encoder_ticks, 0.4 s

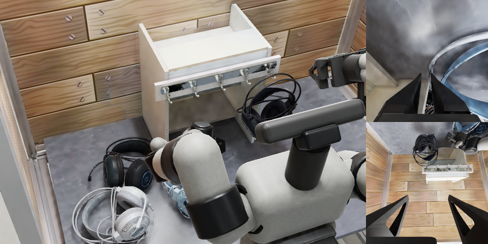R joints 47 79 127 -135 19 -66 -81, 278 -245 538, 80 2 -60, -1 100 1, 89. L joints -39 -1 -66 -50 -40 30 -51, 532 15 44, 25 7 -96, -93 30 -22, 21. Camera -433 366 1235, 67 -23 -71, -33 -94 0
2578,2945,3495,512,2264,1292,1125,89,1600,2040,1301,1475,1598,2393,1468,21

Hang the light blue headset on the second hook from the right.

2578,2945,3495,512,2264,1292,1125,89,1619,2015,1325,1527,1574,2364,1480,21
